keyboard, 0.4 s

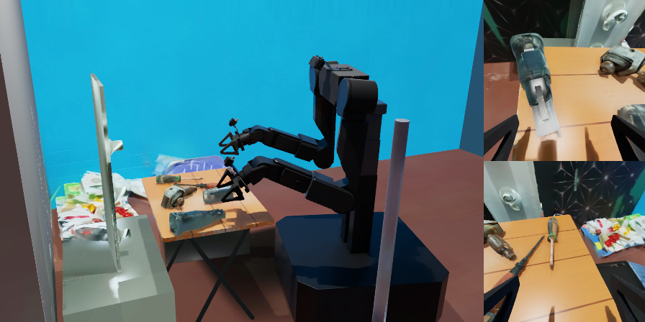R -87 678 2022, -92 37 -9, -10 -1 99, 99. L -71 713 1618, -82 55 -11, -20 -11 97, 99. Camera 817, 0 34 94, 100 0 0

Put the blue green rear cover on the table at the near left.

L> a16 f14 w77 i4 q2 l11 x1
